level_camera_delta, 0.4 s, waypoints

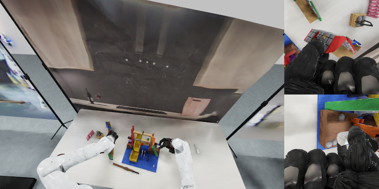R 169 1168 509, -89 42 -18, -20 -72 -66, 16, tips -1 -126 182, -7 -161 180, -4 -125 121, 9 -127 111, 20 -126 101. L -236 1078 513, 4 99 -11, -8 12 99, 0, tips 12 134 178, 3 155 177, 1 125 124, 13 124 111, 23 124 101. Camera 1274, 1 71 71, 100 -1 0

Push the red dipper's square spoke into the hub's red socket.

R500500500500500500484t499500500i500499500l500500500 L540485461494500477499t500500500i500500500m500500500l500500500
